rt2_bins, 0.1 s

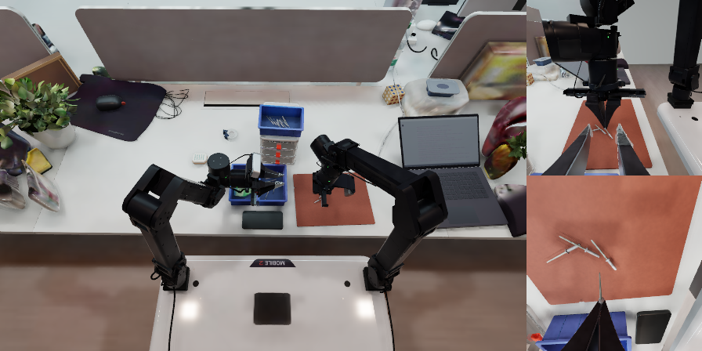R 272 -135 68, -1 15 -99, -100 9 2, 2. L 259 -6 173, -1 -100 -1, -100 1 2, 21. Camera -155 44 937, 49 0 -87, 0 -100 0

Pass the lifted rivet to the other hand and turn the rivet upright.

0 126 126 137 143 117 161 255 128 123 128 129 147 128 191
